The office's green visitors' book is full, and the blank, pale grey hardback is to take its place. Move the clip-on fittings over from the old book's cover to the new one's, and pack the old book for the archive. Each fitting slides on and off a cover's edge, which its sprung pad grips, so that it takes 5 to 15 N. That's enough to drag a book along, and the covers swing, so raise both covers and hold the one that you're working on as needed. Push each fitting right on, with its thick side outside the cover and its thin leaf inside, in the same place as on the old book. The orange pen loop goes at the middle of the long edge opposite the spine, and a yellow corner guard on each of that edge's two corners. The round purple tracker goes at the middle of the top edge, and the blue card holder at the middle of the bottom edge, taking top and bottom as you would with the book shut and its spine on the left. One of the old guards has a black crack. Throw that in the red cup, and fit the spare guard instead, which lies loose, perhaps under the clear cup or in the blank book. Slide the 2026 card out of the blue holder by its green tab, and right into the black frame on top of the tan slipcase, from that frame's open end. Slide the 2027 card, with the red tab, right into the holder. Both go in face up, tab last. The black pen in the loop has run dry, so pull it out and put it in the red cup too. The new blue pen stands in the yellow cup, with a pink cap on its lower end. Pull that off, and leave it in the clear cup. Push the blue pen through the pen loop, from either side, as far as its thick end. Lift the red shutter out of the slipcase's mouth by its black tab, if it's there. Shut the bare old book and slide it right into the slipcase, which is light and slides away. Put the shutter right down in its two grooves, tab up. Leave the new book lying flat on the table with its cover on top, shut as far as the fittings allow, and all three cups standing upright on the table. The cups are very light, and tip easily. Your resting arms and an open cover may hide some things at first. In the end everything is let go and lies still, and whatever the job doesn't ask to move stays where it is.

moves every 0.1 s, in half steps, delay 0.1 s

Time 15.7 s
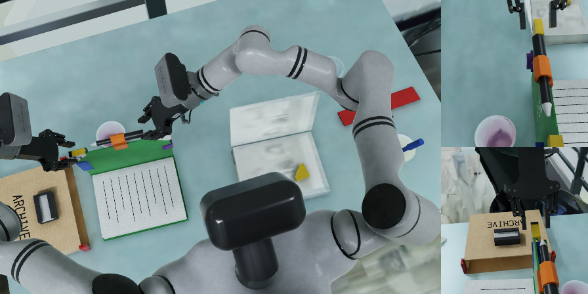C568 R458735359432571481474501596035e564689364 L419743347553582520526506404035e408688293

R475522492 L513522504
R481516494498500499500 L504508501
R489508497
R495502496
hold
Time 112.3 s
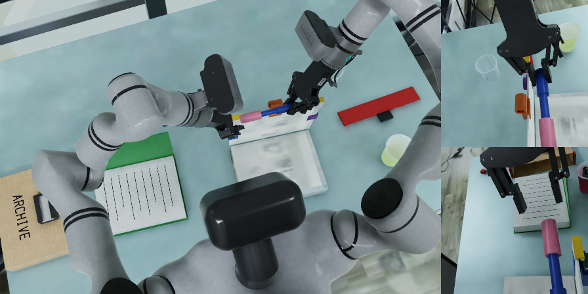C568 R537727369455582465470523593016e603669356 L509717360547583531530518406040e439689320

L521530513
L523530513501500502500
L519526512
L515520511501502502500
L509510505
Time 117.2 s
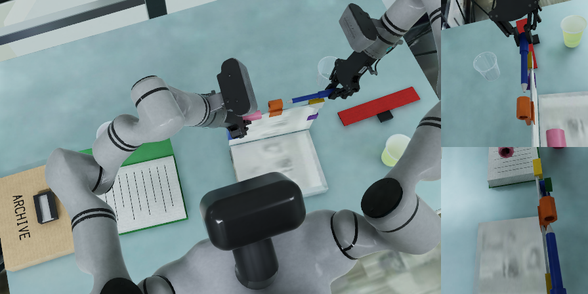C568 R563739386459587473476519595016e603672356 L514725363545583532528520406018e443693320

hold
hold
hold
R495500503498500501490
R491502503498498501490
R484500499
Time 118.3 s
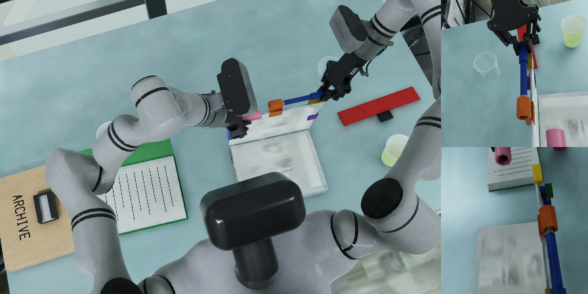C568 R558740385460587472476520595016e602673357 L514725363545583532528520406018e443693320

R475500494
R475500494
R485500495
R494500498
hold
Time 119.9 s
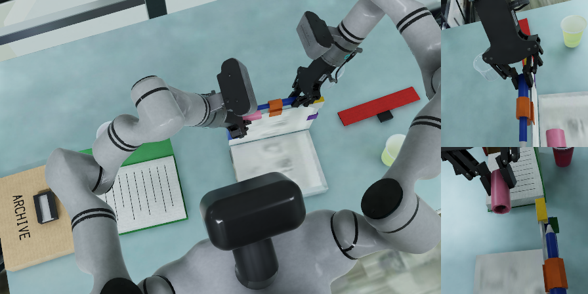C568 R542741381459586471477521595016e599674359 L514725363545583532528520406018e443693320

hold
hold
hold
hold
R498500501500500500531
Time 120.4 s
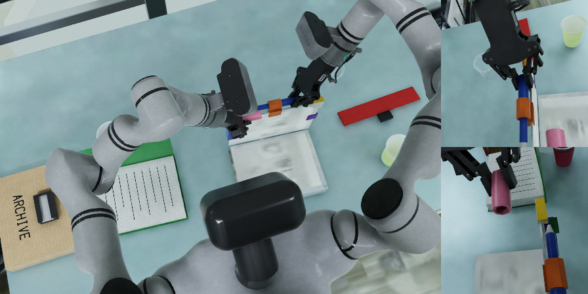C568 R541741381459586471476521595016e599674359 L514725363545583532528520406018e443693320

R498500501500500500531
R498498499500500500525
R500498500500500500507
hold
hold
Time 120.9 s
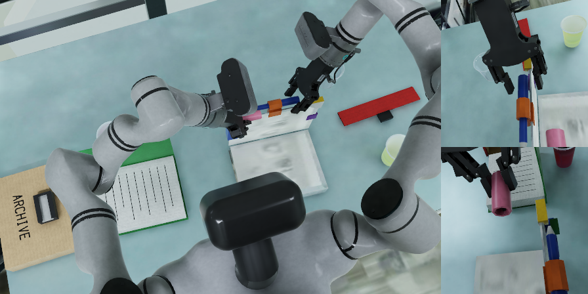C568 R541741381459586471476521595046e600674358 L514725363545583532528520406018e443693320

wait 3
R512478510
R521458515
R547456518506500514500
R571462520512500529500
R604492517518508539500
R609512512521508548500
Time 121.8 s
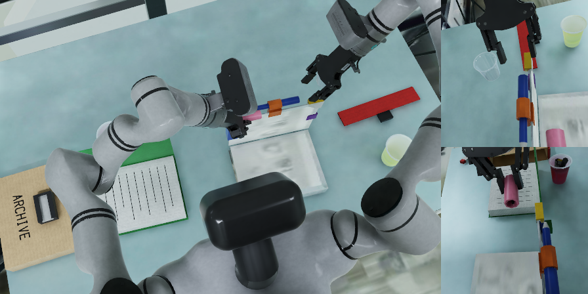C568 R554731385442579478471505595046e606674354 L514725363545583532528520406018e443693320

R576556504510510530500
R524586497500508513500
R483574493
R472556489
R472534483510492509500
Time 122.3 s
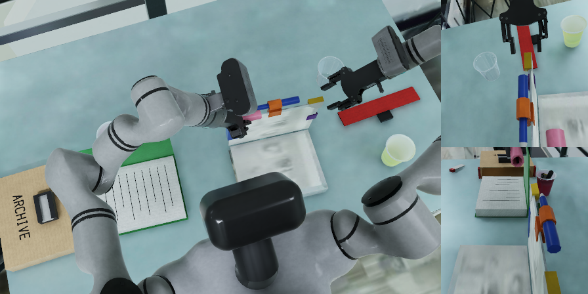C568 R561745386431570485475496597046e616684345 L514725363545583532528520406018e443693320

R482524478521486519500
R497514461527480527500
R506510447532476533500e524552447
R511516436532472531500e518556447
R513524429534470527500
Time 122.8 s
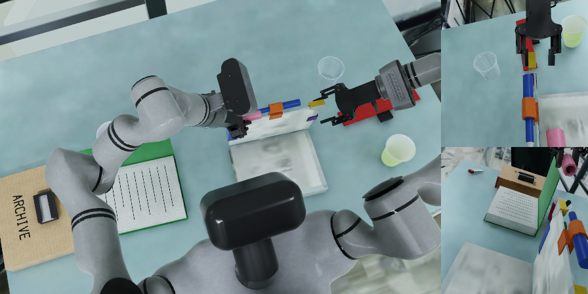C568 R558749377419558487461465585046e620693337 L514725363545583532528520406018e443693320

R514532427536468526500
R514538427537464524500
R510546432537462517500
R509552436538460514500
R508562440539460508500
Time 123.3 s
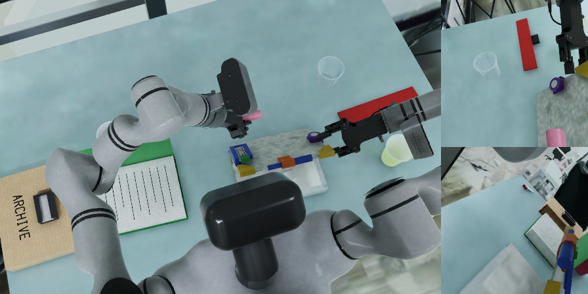C568 R562758359415547477448429548046e620703330 L514725363545583532528520406018e443693320

R506568445541460504500
R506568458538466499500
R506564466535472496500
R509546478527484500500
R513528485520496504500
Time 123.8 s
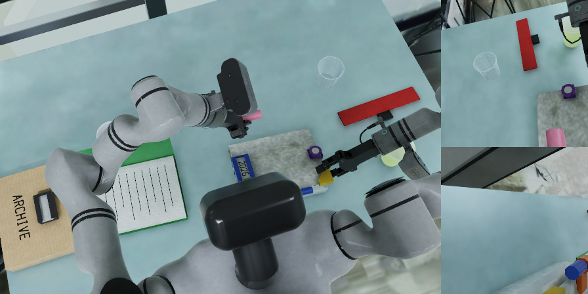C568 R564775349423556469441419501046e619708326 L514725363545583532528520406018e443693320

R515518492516500503500
R516514494514500502500
R518508501508500502500
R519506506
R510502507
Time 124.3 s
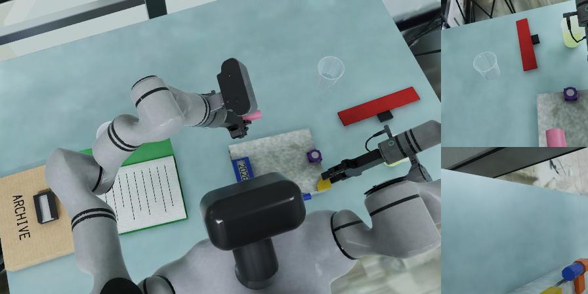C568 R568778348422557475443418491046e620709322 L514725363545583532528520406018e443693320

hold
hold
hold
hold
R518488503500500500487 L510516501502492488490
R535474509500500500487 L518528503501486477490
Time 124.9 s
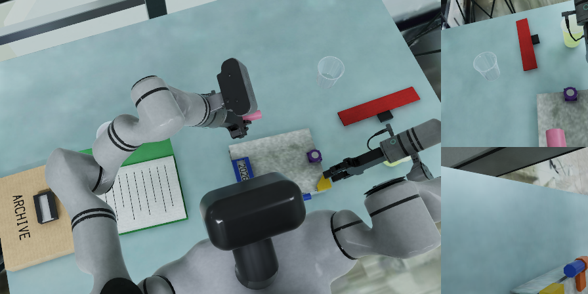C568 R570778348422557475443418491044e620709323 L514725364546582533530520407018e443695318

R515448526503504505492 L524550503499478462490
R487428536505506510500 L532560505498472451490
R451418537510506516500 L529560500494474452490
R428418537509506517500 L527550502494478456490
R418418538511506520500 L520536504495484467490e488550429
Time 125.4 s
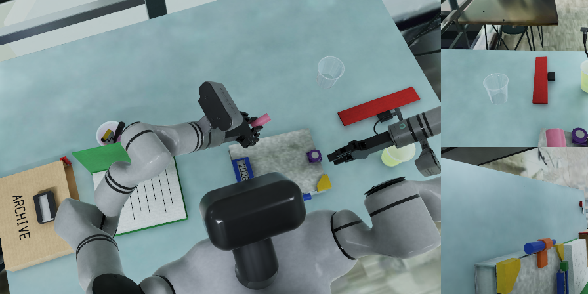C568 R566762356417552480449414490034e622705323 L521738365564563543552505415018e441719302

R418420538511508520500 L514524502495488475490e476520455
R421424534511508520500 L501510504499494489490
R425426534509508517500 L498506501
R437438529508506515500
R447448524509504513500e487520502 Le475482507
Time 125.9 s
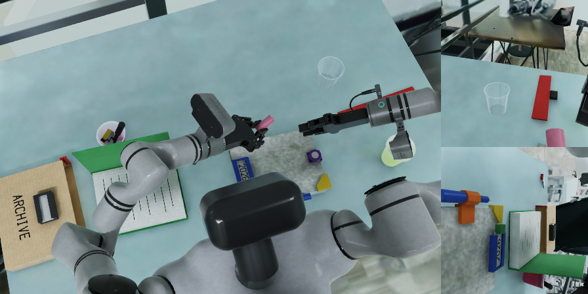C568 R544741366408538491464408484034e622707321 L524742366570555546558496418018e438725293

R459462517505504510500e487518502 Le470480508
R469474512504502507500 L496500501
R486486506
R493492502
hold
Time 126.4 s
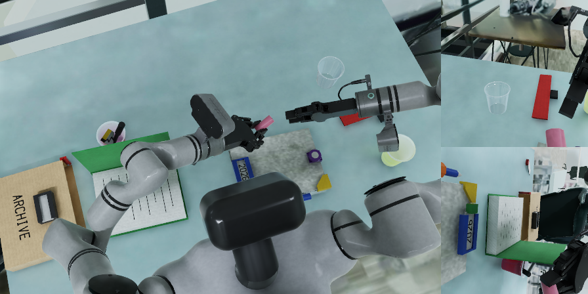C568 R538735369406533494468407482034e620710322 L523742366570555547558496418018e435723293

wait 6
R484506499
R467512498
R459516496
R457516497
R463514497
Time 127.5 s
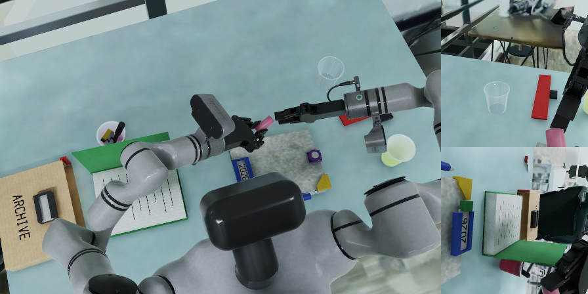C568 R530737368406533494468407482034e618712322 L524742365570555546558496418018e435723293

R470512497502500499500
R484508497
R496504499
hold
hold
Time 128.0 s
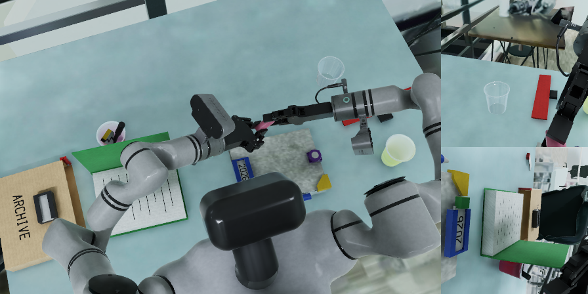C568 R526739368406533494468407481034e617714322 L524742365570555546558496418018e435723293

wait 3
R500502500498500499466
R500502500500500500466
R500500500500500500480
R500498500500500500484
R500498500500500500484
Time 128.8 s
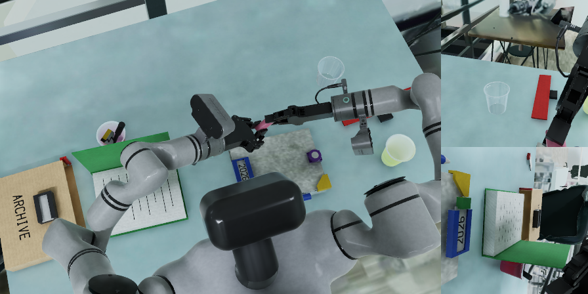C568 R526739368406534494468407482018e617714322 L524742365570555546558496418018e435723293

R501500498500500500484
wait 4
L500500500500500500515
L500500500500500500515
L499500502500500500512
hold
hold
hold
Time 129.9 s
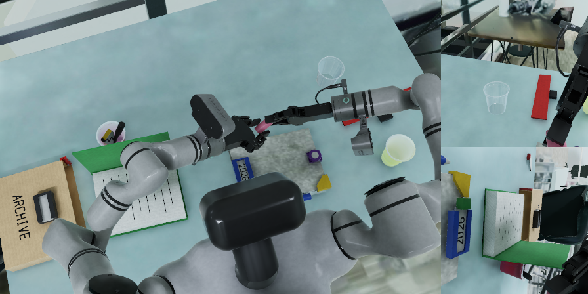C568 R526739368406534494468407482018e617714322 L524742365570555546557496418031e435723293

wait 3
L488490492
L476480482
R513506519502502492490 L465476477
R527512535507502483490 L461476476
R546520562513504471490 L468482482
R560526579514504460490 L477488485
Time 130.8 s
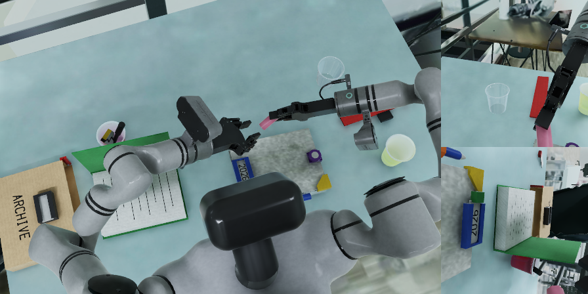C568 R530741373409542496460411480017e618710325 L517736361570554546557496418031e430721291

R571530590518504455490 L486496492
R574530594518502453490 L495500496
R575532596517502451490
R573528597517502451490
R573526597516500453490
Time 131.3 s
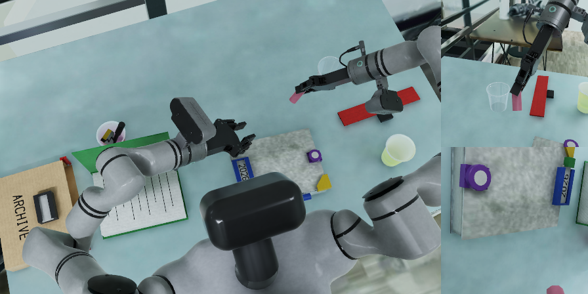C568 R551751398437577508425442470017e616695341 L515735360570555546557496418031e428720290

R573526597515500452490
R570524592514500454490
R565520589513498456490
R552516576509500463490
R539512564507498469490
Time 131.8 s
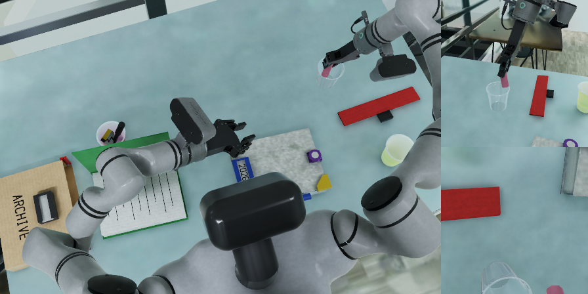C568 R569758418470594516409476466017e606686353 L515735360570555546557496418031e428720290

R526510545506498479490
R515506532505500485490
R507504517502500492490
R498500508
hold
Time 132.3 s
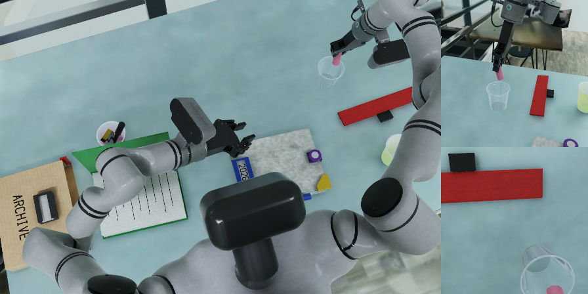C568 R575760427484597520407491465017e598683359 L515735360570555546557496418031e428720290

hold
R498516501
R498534501
R501552498
R503560497
R501560496
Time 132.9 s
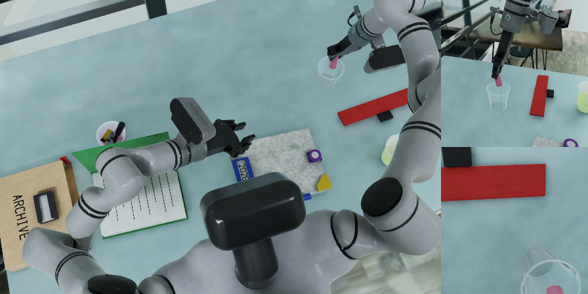C568 R574769427483596520407491465017e596687359 L515735360570555546558496418031e428720290

R501556496
R499544498
R501534498
R502518499
R502506499
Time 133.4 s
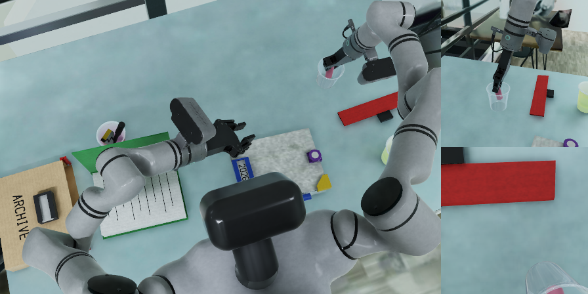C568 R574778427483597520407491465017e594692358 L515735360570555546558496418031e427720290

hold
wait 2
R500500500500498500514 L475502499497502510500
R500500500500498500513 L449502497495504517500
R500500500500500500510 L413502497494508527500
L390506492491512537500
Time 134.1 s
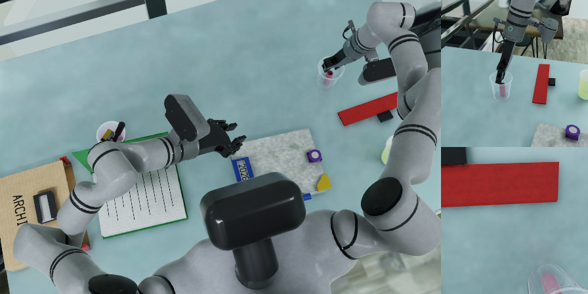C568 R574779427484597520407491464028e594692358 L508736359566562543556498417031e424715292

R498474501 L373504493489512543500
R499450502 L369502492489514543500
R501428504 L366502493487516542500
R499416504 L369502492486516540500
R499430504 L373500493486516538500
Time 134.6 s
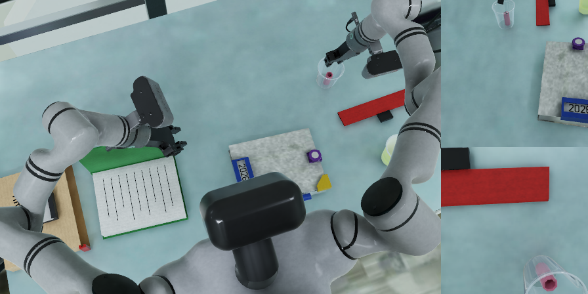C568 R574769426484597519407491465029e596688359 L475738356543586527542508410031e413694297

R501450504 L375500491485516537500
R499476502 L397498494486512531500
R498490501 L416498495488510526500
L438498498490508518500
L456496499494506513500
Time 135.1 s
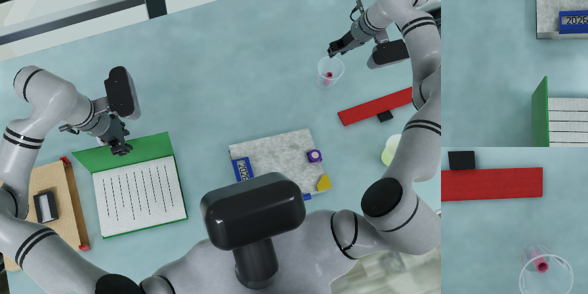C568 R574760427484597520407492464029e598683359 L447739354519597512528506404031e412681301

L479496500498504506500
L493498502
hold
hold
hold
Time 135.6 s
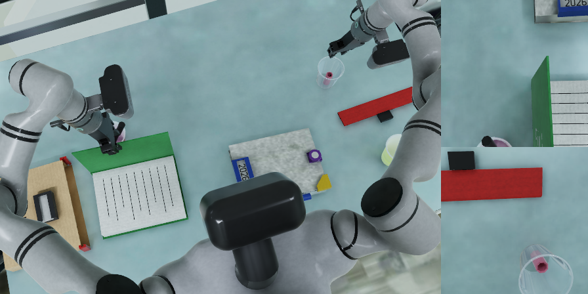C568 R574760427484597520407491464029e598683359 L443739354515598509526505403031e413680301

L505522504
L508544507
L510550503
L509542505
L506524502
L504508501
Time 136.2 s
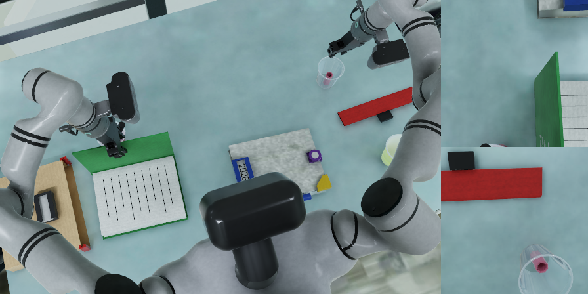C568 R574760427483597520407491464029e598683359 L444748355515598510526505404031e413684301

hold
hold
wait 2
R508504494499516504526 L500500500502500501470
R517506486498534508526 L500500500502498501470
R532512476497554511516 L500500500500498500482
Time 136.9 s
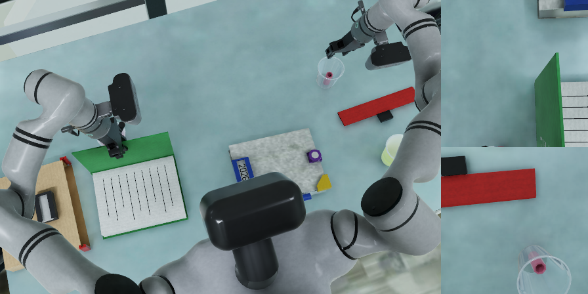C568 R574761426483596521404489473045e600684357 L445748355515598510526506404011e413685301

R540516470495570517500
R549520463494578521500
R551520461495582524500
R554520460494584525500 L514494488506516502498
R554522460494584525500 L529490473512530502498
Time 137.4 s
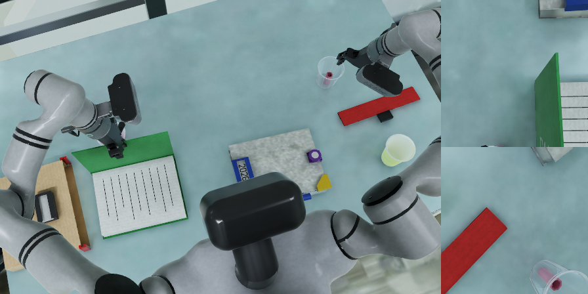C568 R584764417481594528414470542054e616688344 L445748355515598511524507403003e413685300

R551522461494582527500 L536494459515542500498
R551522461493580529500 L535502452516548501498
R552522459493580531500 L532504451517548499498
R548522458492580533500 L526506449516548496498
R548522458491580535500e516536426 L516508453516548494498
